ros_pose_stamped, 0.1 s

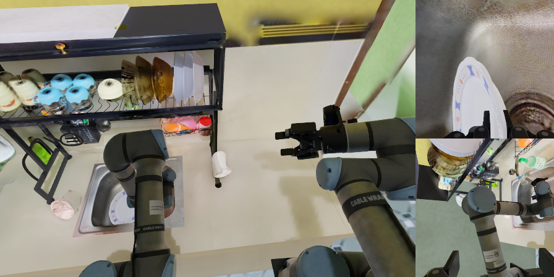R 287 -221 766, 26 90 -37, 5 -39 -92, 87. L 527 407 85, 3 73 -69, 29 -66 -69, 17. Camera -124 -4 1261, 67 -2 -74, -6 -100 -3
right_pose: {position: {x: 0.2874, y: -0.2210, z: 0.7661}, orientation: {x: -0.825, y: 0.050, z: -0.121, w: 0.550}}
right_gripper: {position: 0.0873}
left_pose: {position: {x: 0.5274, y: 0.4069, z: 0.0853}, orientation: {x: -0.909, y: -0.129, z: -0.071, w: 0.389}}
left_gripper: {position: 0.0171}

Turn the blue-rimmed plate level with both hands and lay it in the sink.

right_pose: {position: {x: 0.2874, y: -0.2210, z: 0.7662}, orientation: {x: -0.825, y: 0.050, z: -0.122, w: 0.550}}
right_gripper: {position: 0.0876}
left_pose: {position: {x: 0.5308, y: 0.4025, z: 0.0717}, orientation: {x: -0.917, y: -0.133, z: -0.073, w: 0.369}}
left_gripper: {position: 0.0236}
